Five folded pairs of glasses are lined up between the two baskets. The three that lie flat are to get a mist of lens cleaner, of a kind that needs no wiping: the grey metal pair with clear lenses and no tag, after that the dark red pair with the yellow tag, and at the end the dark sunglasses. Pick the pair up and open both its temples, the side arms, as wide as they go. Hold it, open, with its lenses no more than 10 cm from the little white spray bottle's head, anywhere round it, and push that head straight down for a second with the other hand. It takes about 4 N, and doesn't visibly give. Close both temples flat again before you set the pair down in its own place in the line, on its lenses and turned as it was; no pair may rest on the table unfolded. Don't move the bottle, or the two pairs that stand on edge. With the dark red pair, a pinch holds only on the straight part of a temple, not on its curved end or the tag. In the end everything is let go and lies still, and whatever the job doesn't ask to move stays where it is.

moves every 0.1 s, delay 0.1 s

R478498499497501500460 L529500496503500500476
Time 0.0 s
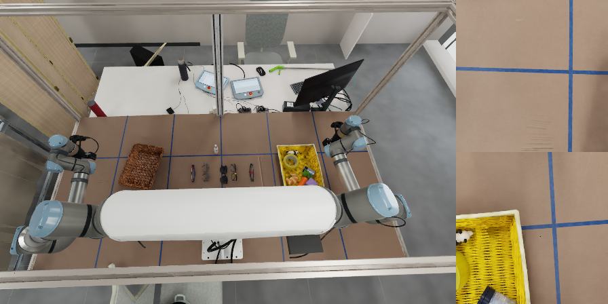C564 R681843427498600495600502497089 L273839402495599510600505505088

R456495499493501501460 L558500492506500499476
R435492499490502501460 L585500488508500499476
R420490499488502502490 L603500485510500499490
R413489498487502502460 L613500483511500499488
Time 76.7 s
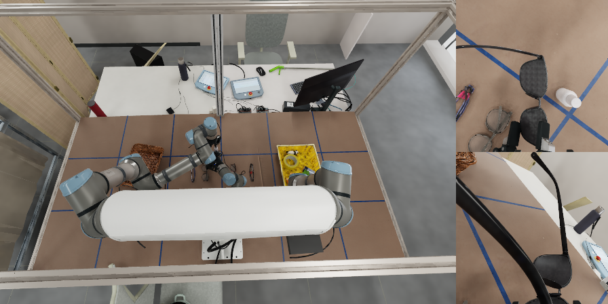C564 R471871430456544578550439562058 L478852435499600500579501561048

L511551544500500500460
L505540524500500500461
L502530512500500500476
L501522505500500500489
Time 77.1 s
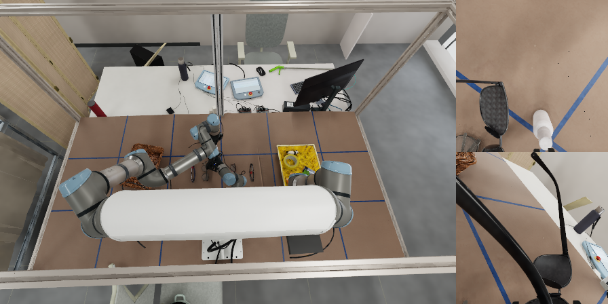C564 R471871430456544578550439562058 L480864446500600500579500561007

L501517501500500500493
L499513499
L498511497
L497509496
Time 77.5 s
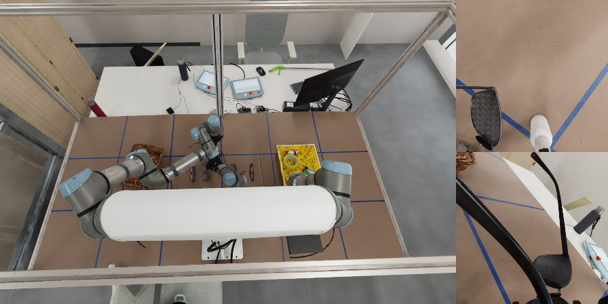C564 R471871430456544578550439562058 L481867446500600500579500561000

L496510496
L495509496
L496507497
L496507497
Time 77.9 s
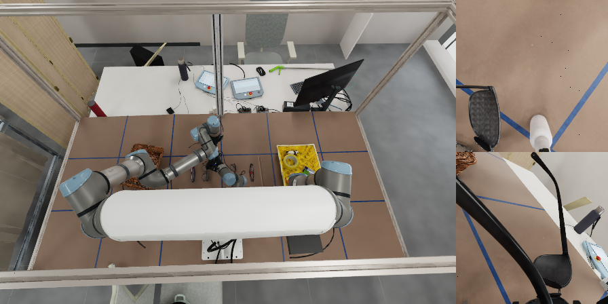C564 R471871430456544578550439562058 L481868446501600500580499561000

L496507496
L496507496
L496507496
L496506496
L496506496
L495507496
L495507496
L495507496
L496507497
L496507497
L496506497
L496507497
L497499498
L499491500
L499481499
L500471500
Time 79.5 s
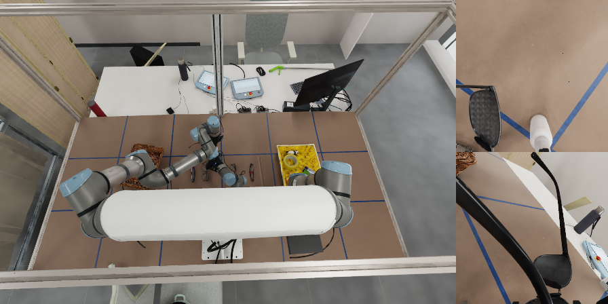C564 R471871430456544578550439562058 L480868446500600500579500561000

L495456485493499507500
L488446468487499515500
L484442434476498518500
L481440405467496519500
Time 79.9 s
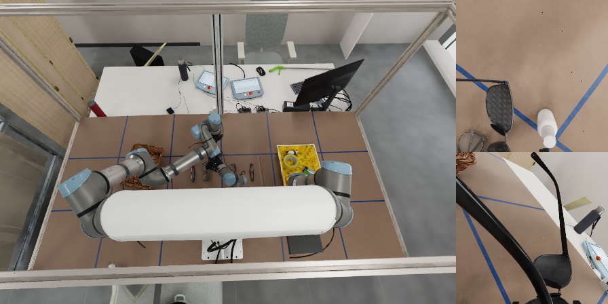C564 R471871430456544578550439562058 L479857441493599493579510561000

L482451395462494513500
L484463393459491507500
L485483406466491504500
L485499419472491503500
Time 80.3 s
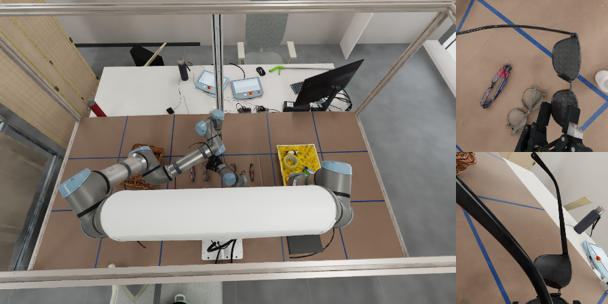C564 R471871430456544578550439562058 L475847417484591461573537557000

L481515438482494503500
L476527452489496502500
L476528474496499503500
L477525493501502504500
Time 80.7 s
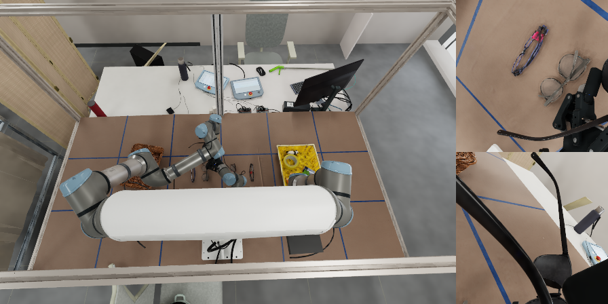C564 R471871430456544578550439562058 L471850403485584448570546555000

L473517518510506506500
L469510537517509508500
L467512558522513512500
L466516573525514515500
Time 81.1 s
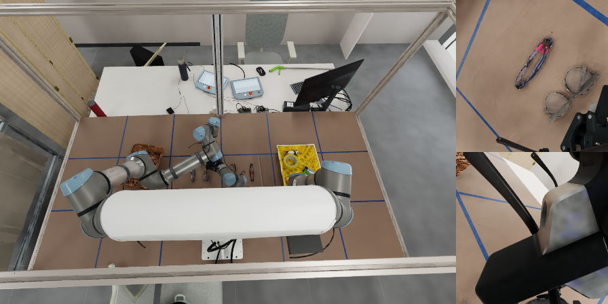C564 R471871430456544578550439562058 L465854407478587456570545555000

L477526577520511512500
L489533576514508509500
L502535562507505506500
L509534549502502504500
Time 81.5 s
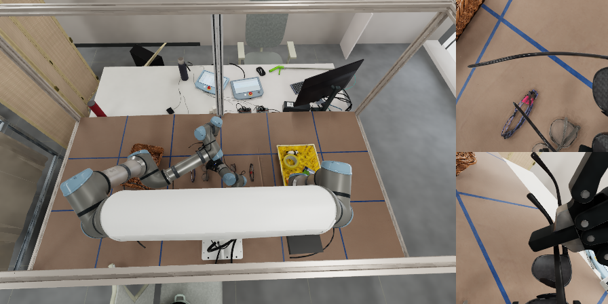C564 R471871430456544578550439562058 L459860425466590473571544556000

L511528533500501503500
L511522522
L507515513
L505509507
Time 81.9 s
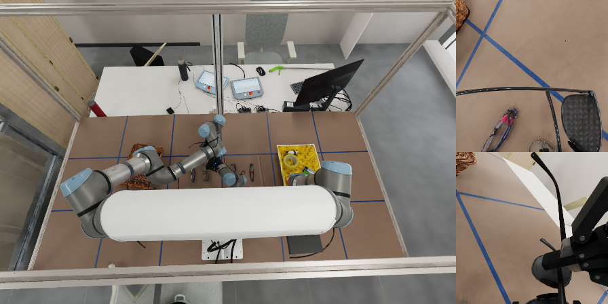C564 R471871430456544578550439562058 L462867433464589473570545555000

L501476514501500500500
L498444522501500499500
L482441534
L468447544500500500500
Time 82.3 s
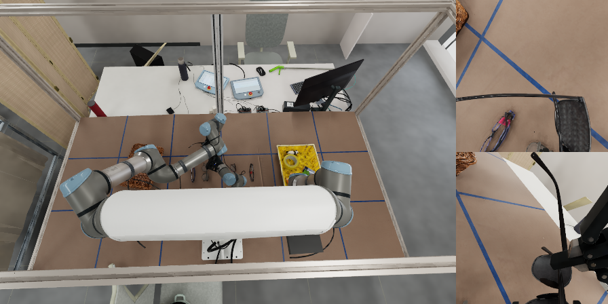C564 R471871430456544578550439562058 L461861437464589473570545555000

L456463549499500501500
L447475552498500502500
L443500532
L443520511
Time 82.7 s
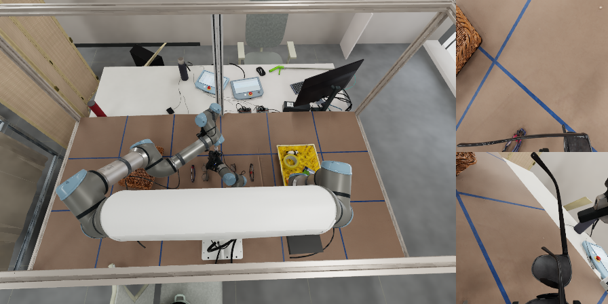C564 R471871430456544578550439562058 L451852448463589473570546555000

L460524493
L475522481
L498511466
L516502454
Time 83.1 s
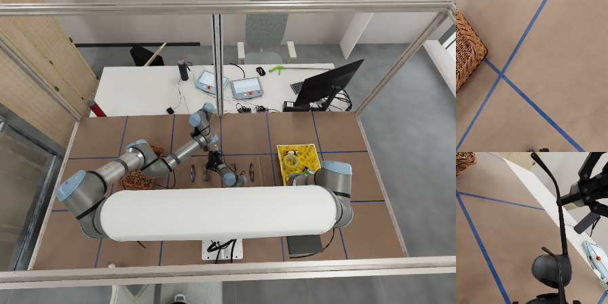C564 R471871430456544578550439562058 L442857447463588472570547555000

L534505448
L547511446
L553525460501500500500
L555536474501500499500
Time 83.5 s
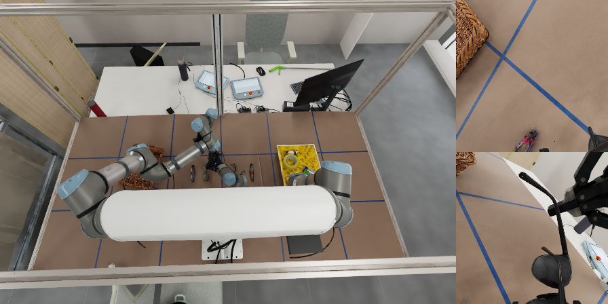C564 R471871430456544578550439562058 L451859435462588472569547555000

L546534488
L535530496
L521520499
L512512500
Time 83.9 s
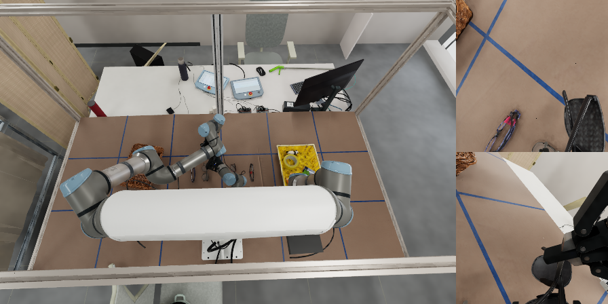C564 R471871430456544578550439562058 L461866433463589473570546555000

L503489497503501496500
L497468494506501492500
L501460495512501483500
L503459498518500476500
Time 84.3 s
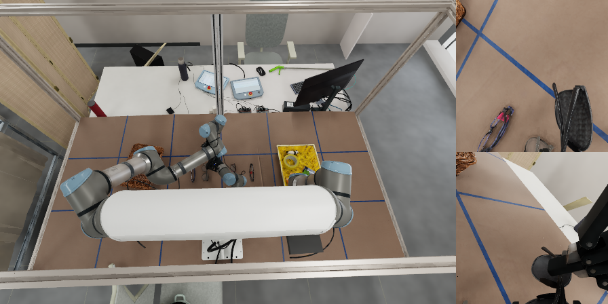C564 R471871430456544578550439562058 L463863432467591476572541556000

L508462501522500470500
L512465502524500467500
L510473502519500474500
L506481500513500482500
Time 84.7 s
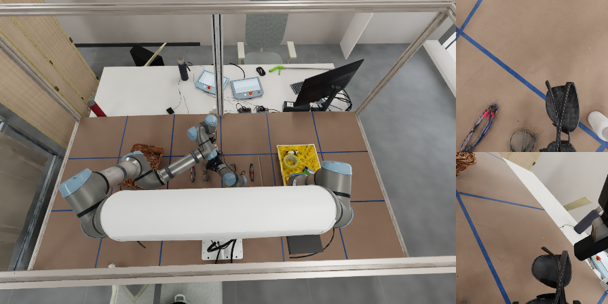C564 R471871430456544578550439562058 L466855433490599495579511561000

L503488499507500490500
L500494499504500495500
L499498500
hold
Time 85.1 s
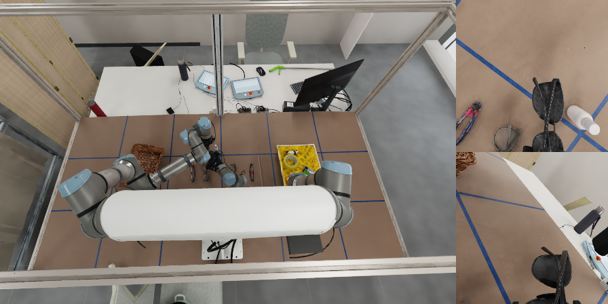C564 R471871430456544578550439562058 L467852433499600501579501561000

hold
hold
hold
hold
